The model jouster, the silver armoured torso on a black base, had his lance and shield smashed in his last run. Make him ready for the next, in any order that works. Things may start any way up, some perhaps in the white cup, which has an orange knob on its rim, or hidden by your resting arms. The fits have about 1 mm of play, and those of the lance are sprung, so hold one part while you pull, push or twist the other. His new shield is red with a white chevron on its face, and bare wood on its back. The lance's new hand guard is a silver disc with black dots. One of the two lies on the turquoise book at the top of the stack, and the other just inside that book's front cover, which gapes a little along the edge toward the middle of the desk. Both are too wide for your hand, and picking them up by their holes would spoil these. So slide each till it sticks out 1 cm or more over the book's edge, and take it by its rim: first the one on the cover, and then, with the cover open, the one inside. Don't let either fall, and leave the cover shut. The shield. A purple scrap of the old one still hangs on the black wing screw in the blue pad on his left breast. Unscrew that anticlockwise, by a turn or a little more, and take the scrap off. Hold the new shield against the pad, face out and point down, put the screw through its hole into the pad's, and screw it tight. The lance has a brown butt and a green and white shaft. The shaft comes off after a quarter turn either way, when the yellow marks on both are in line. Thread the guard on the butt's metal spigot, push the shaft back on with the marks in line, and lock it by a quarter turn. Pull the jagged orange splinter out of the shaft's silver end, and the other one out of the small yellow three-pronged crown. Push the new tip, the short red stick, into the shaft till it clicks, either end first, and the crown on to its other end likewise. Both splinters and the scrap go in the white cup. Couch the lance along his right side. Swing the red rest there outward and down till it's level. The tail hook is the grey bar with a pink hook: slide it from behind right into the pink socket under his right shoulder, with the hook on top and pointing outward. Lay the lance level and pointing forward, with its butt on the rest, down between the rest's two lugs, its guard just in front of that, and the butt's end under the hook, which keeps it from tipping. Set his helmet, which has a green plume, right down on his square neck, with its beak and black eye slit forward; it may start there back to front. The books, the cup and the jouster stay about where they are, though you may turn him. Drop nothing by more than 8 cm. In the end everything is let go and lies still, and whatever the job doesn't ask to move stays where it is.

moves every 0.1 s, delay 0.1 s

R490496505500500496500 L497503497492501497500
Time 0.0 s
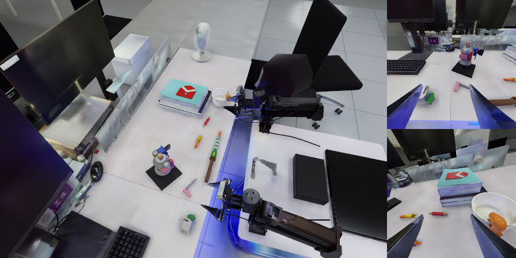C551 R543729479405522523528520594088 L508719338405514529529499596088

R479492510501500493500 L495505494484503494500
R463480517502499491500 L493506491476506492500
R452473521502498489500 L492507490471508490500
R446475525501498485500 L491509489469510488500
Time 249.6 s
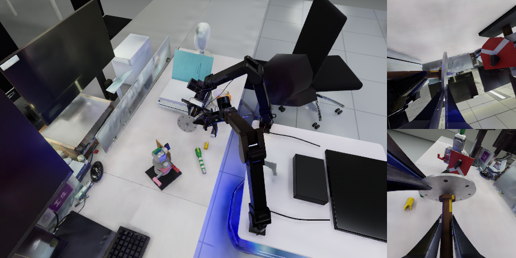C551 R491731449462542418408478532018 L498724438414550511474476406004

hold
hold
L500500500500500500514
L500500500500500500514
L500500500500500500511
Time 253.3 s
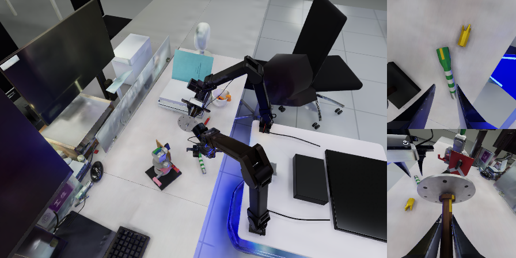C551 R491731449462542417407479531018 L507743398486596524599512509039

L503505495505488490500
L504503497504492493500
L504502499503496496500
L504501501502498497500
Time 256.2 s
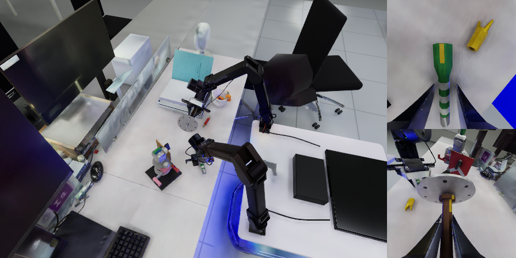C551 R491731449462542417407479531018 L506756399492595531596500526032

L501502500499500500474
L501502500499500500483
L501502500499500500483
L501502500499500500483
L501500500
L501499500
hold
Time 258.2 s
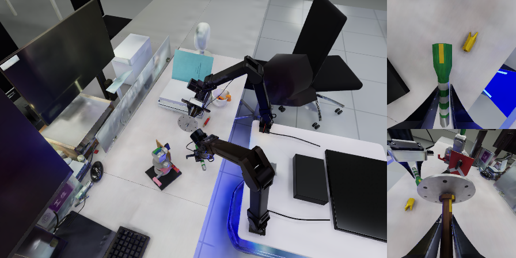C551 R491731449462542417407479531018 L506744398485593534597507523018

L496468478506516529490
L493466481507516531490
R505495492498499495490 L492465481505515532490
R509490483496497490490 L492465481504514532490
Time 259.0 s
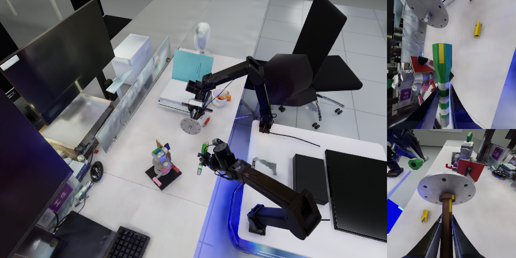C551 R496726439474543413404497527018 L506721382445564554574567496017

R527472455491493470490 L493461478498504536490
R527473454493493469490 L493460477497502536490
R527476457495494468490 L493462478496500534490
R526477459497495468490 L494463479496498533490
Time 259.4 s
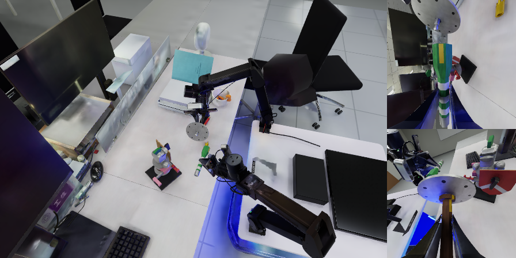C551 R506714419499537407407535515018 L505707372425533557534594490018

R522479465498495472490 L496468483497498527490
R519482469498496475490 L496472486497498523490
R515487476499497480490 L497480490498499516490
R512489482499497484490 L499486493499499512490
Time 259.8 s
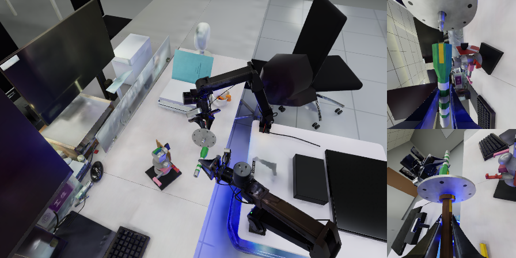C551 R513706406516533407422562508018 L503698366417512554504599485018

R508492488499498488490 L500491498500500507490
R506495491499499490490 L500494500501500504490
R503498495500500494490 L499495500
R502499498500500497490 L499496500
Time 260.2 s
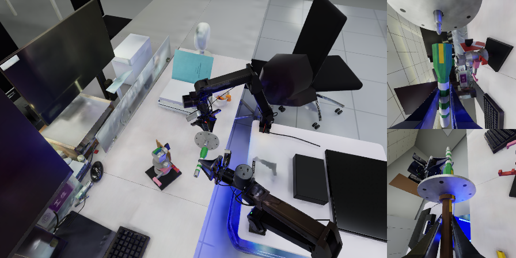C551 R516703401522530407430571506018 L503696365416507554498599484018

L499496500
L500496500
L500496500
L500496500
L499496500
L499497500
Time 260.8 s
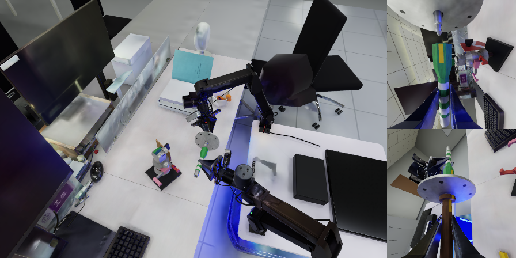C551 R516703401522530407431572507018 L503696365416506554497599484018

L500497500
L500498500
L500498499
hold
hold
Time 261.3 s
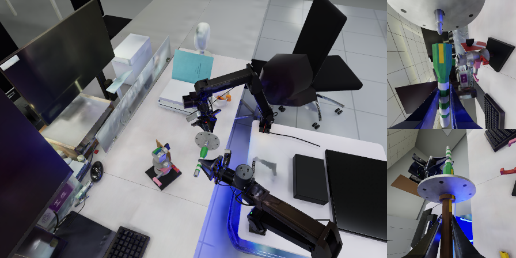C551 R516703401523530407432573506018 L503696365416506554497599485018

hold
hold
hold
hold
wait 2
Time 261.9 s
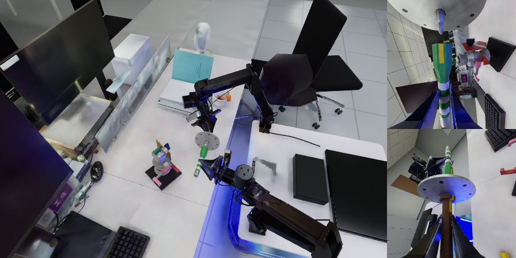C551 R516703401523529407432573506018 L503695365416505554496599485018

hold
L499498503
L499497506500501500490
L499496504
L500495501
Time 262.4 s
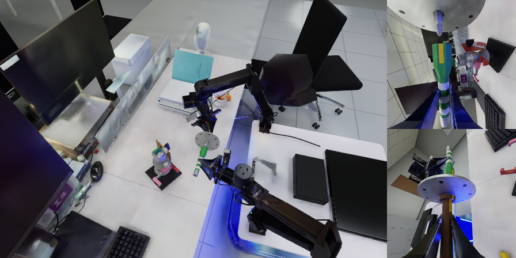C551 R516703401523529407432573506018 L503696366416506554497599484018

L501496503
L501497506
L501498505
L501497503
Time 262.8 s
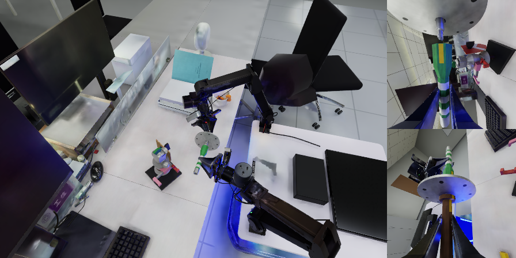C551 R516703401523529407432573506018 L504696367417506555497599485018

L500496502
L500496502
L499496502
L497496501
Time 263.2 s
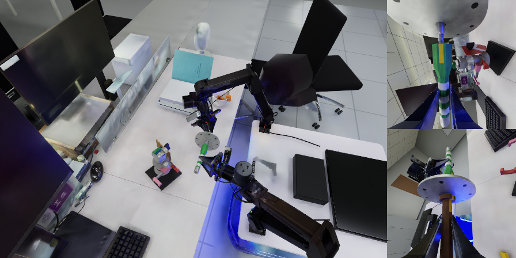C551 R516703401523529407432573506018 L504696368416506555497599484018

L497498500
L499499500
L501499500
L502501499
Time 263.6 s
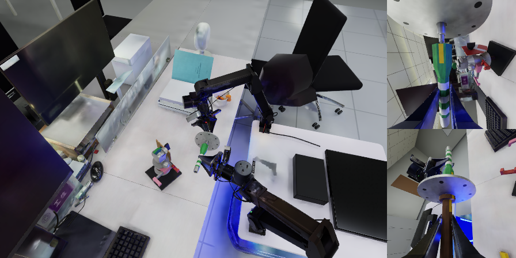C551 R516703401523529407432573506018 L503695369416505555496599485018

L503501499
L503499499
L502498499
L501498500
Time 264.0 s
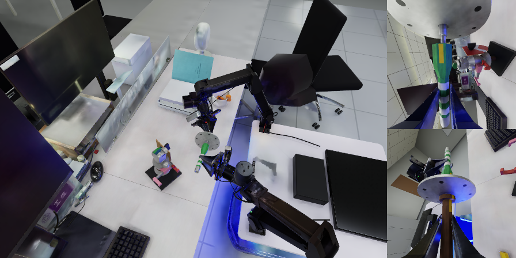C551 R516703401523529407432573506018 L504695369416504555495599486018

L499498501
L497497501
L498499500
L499500500
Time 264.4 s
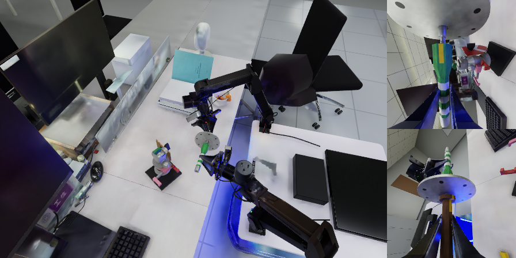C551 R516703401523529407432573506018 L504695369416505555496599485018

R500499499499500500490 L502501506500501500490
R500498498 L505502513500502500490
R500498498498499501490 L506504515500503500490
R499498498 L506504514499503500490
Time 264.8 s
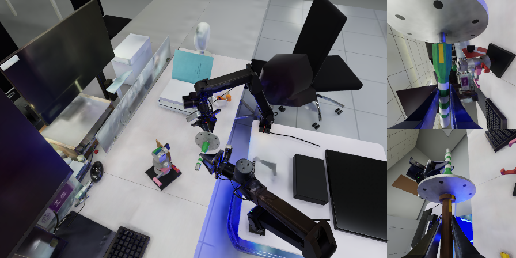C551 R516703401523529407432573506018 L505696372417505556496599485018

R499498498 L505503509
R499496498498500501490 L505503509499503499490
R499495498 L506504511499504499490
R499495497497500502490 L507504513499505499490
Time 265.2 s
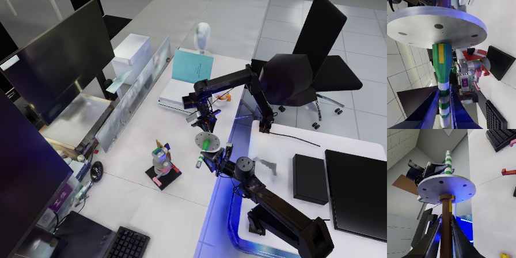C551 R516703400523529407432573505018 L506696374417505556496599485018

R499495497497500502490 L507504511499506499490
R499496499498500501490 L505502507499504499490
R500497500 L503500504499503499490
R500498500499500500490 L502499502500501500490
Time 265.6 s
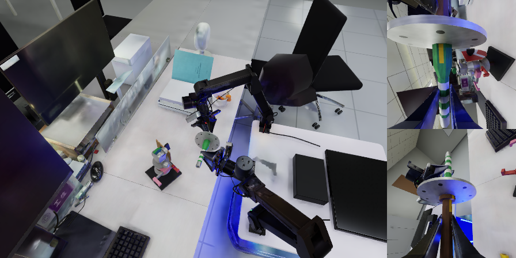C551 R516703400523528407432573505018 L506697375417505555496599485018

R500499501500500500490 L500500500500500500490
hold
hold
hold
